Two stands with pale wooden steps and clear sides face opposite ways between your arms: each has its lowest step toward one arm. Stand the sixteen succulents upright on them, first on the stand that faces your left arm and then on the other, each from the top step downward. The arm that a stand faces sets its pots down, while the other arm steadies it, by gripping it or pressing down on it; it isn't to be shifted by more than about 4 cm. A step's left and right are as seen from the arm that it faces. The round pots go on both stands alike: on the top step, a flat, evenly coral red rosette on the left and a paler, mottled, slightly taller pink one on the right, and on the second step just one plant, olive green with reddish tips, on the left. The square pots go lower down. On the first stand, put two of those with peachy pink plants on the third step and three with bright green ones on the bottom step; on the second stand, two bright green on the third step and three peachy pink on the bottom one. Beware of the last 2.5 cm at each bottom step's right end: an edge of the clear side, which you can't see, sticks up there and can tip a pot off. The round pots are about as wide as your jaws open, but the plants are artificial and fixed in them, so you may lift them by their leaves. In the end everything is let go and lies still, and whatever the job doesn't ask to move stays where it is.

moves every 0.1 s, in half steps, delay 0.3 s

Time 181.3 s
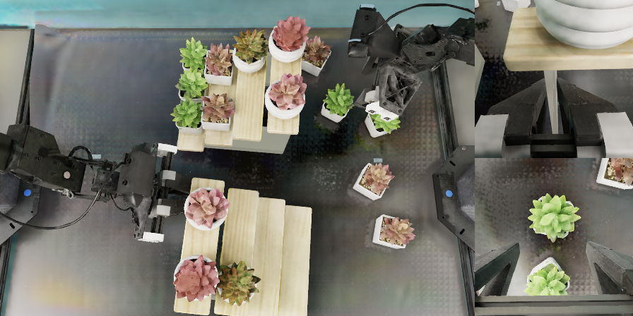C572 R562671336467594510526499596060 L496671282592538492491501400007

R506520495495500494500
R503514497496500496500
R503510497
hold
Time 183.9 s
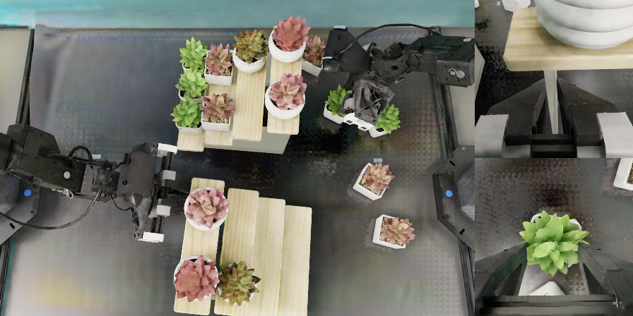C572 R558685336471596506526502596043 L496671282592538492491501400007

R488474508504500504490
R488478511505500506490
R487478509505502506490
R490480510504502504490
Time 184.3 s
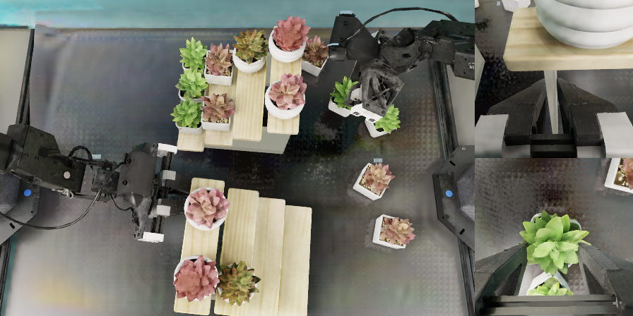C572 R558677336471596506526501597043 L496671282592538492491501400007

R490484507
R496490504
R497494503
hold
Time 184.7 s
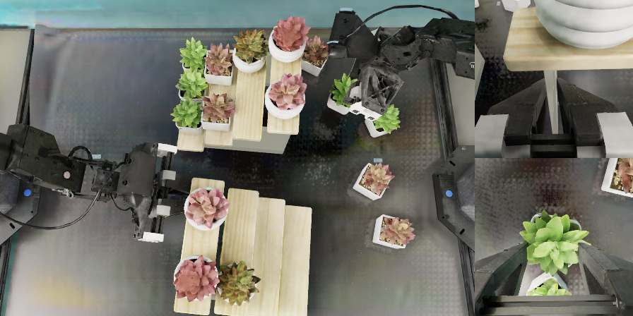C572 R557675337470595508526500596043 L496671282592538492491501400007

hold
hold
hold
hold
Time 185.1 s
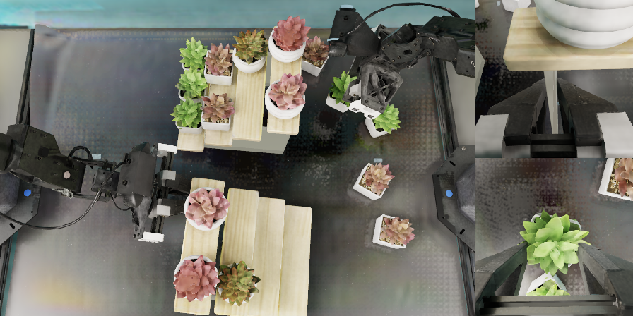C572 R557675337469595508527500596043 L496671282592538492491501400007

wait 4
R488492473500494500490
R476482448499492501490
R470478433500488500490
R470478427500486500490
R470476430501486501490
R471478431500484500490
R471476431500484500490
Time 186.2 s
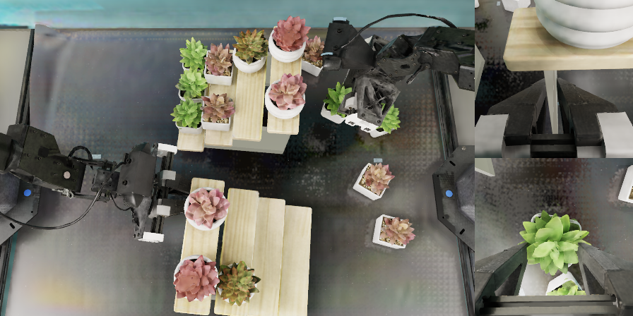C572 R552671327469595506521501598043 L496671282592538492491501400007

R470478430501484499490
R468478431503484500490
R470478430501482499490
R470478430500482500490
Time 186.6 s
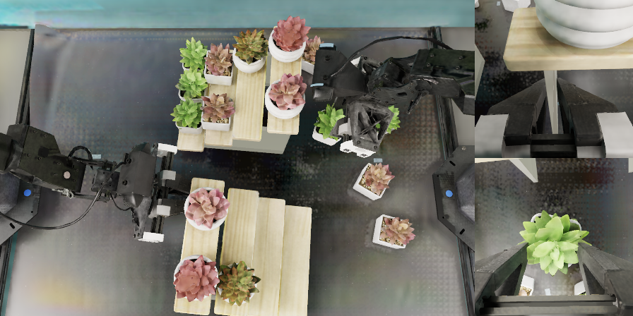C572 R547667315468595503513501599043 L496671282592538492491501400007

R468480431500484500490
R468484431501486499490
R468486428501484499490
R468488428500484497490
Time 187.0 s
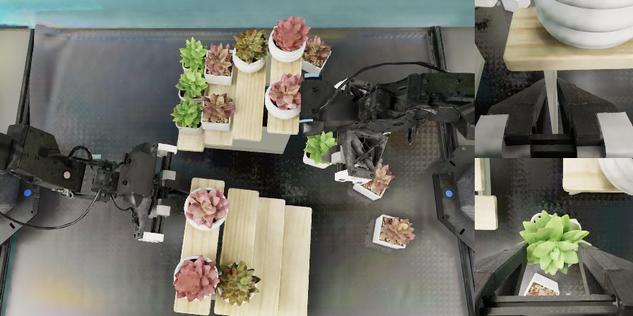C572 R541662302467594500503500600043 L496671282592538492491501400007

R464490429500486497490
R463492428501486499490
R465494431501486499490
R467500438501490499490
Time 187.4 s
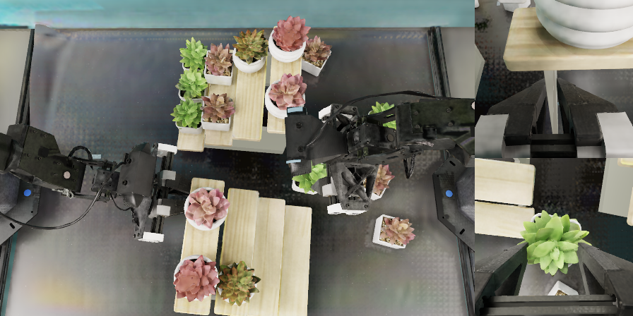C572 R535659289467594498494501600043 L496671282592538492491501400007

R469504449501494499490
R472506458
R478508468
R482514481
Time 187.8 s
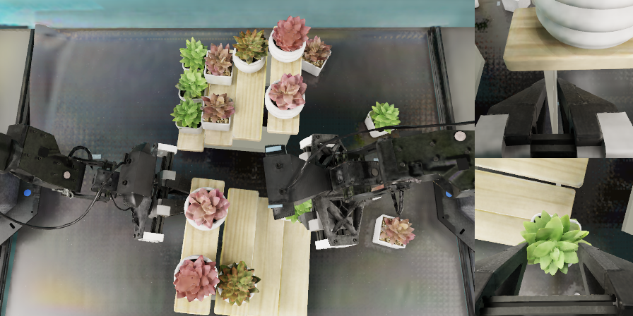C572 R529658278467594496488500599043 L496671282592538492491501400007

R483518488
R486518494
R487514495
R492516497
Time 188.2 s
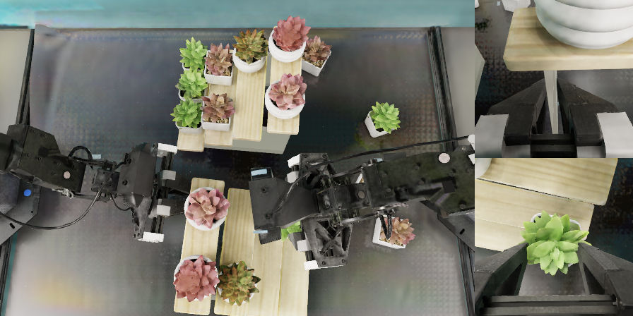C572 R526659273467594496487500599043 L496671282592538492491501400007

R492518500
R493520501
R494520503
R497514503
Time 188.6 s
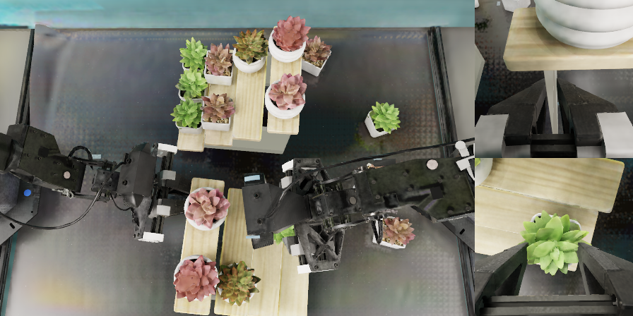C572 R524661272467594496487500599043 L496671282592538492491501400007

R500512503
R501510504
R503510503
R503508503
